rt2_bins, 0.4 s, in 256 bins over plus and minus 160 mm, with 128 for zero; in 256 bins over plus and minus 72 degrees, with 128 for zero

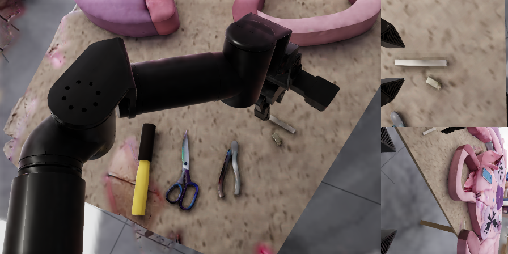R 267 -448 316, 75 29 -59, 36 -93 0, 103. L 486 -8 79, 0 1 -100, -84 55 1, 46. Camera 149 0 858, 34 22 -92, 7 -98 -21

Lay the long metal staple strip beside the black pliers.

0 128 128 128 128 128 128 0 128 128 122 128 128 128 140
